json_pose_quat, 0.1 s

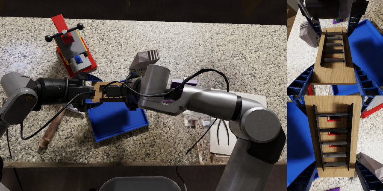R 449 8 91, 32 30 -90, 94 1 34, 80. L 437 118 117, 25 -71 -66, -94 -2 -34, 80. Camera 156 -12 848, 34 -6 -94, -1 -100 6
{"right": {"position": [0.449, 0.008, 0.091], "rotation": [0.014, 0.666, 0.710, 0.226], "gripper": 0.080}, "left": {"position": [0.437, 0.118, 0.117], "rotation": [0.153, 0.604, -0.683, 0.381], "gripper": 0.080}}

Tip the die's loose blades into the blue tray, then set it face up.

{"right": {"position": [0.449, 0.008, 0.092], "rotation": [0.014, 0.669, 0.708, 0.226], "gripper": 0.098}, "left": {"gripper": 0.039}}
